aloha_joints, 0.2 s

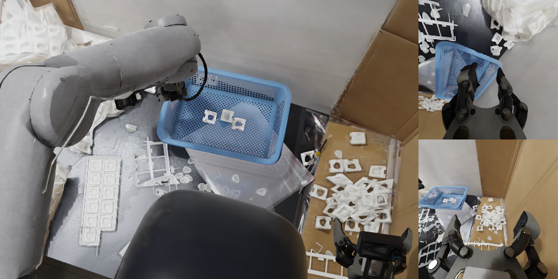R joints -127 -78 96 -136 -77 -6 15, 354 -238 221, 95 16 -25, 17 -99 -1, 121. L joints -22 -81 64 -64 156 14 41, 534 220 129, 13 13 -98, 81 56 18, 39. Camera 84 -18 1323, 28 9 -95, 31 -95 0
[-0.383, -1.421, 1.114, -1.123, 2.730, 0.242, 0.722, 0.33, -2.214, -1.367, 1.684, -2.367, -1.347, -0.097, 0.260, 1.00]

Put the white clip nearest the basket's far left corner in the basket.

[-0.381, -1.426, 1.195, -1.115, 2.958, 0.400, 0.604, 0.33, -2.214, -1.367, 1.684, -2.367, -1.347, -0.097, 0.260, 1.00]
